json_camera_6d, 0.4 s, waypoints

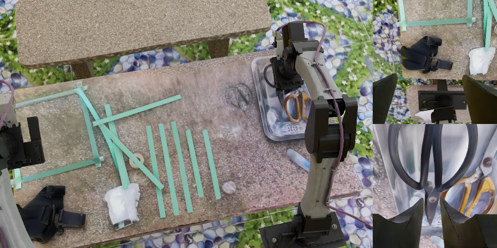R 293 -104 1293, -5 18 98, 99 -11 7, 22. L -377 75 947, -11 -7 99, 98 -17 10, 87. Camera 1212, 0 -40 -92
{"right": {"position": [0.293, -0.104, 1.293], "rotation": [-0.116, -0.978, 0.173, 0.992, -0.106, 0.066], "gripper": 0.022}, "left": {"position": [-0.377, 0.075, 0.947], "rotation": [-0.160, -0.983, -0.085, 0.981, -0.168, 0.096], "gripper": 0.087}}

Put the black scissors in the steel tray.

{"right": {"position": [0.296, -0.108, 1.344], "rotation": [-0.047, -0.985, 0.168, 0.999, -0.044, 0.020], "gripper": 0.000}, "left": {"position": [-0.377, 0.075, 0.947], "rotation": [-0.160, -0.983, -0.086, 0.981, -0.168, 0.096], "gripper": 0.087}}
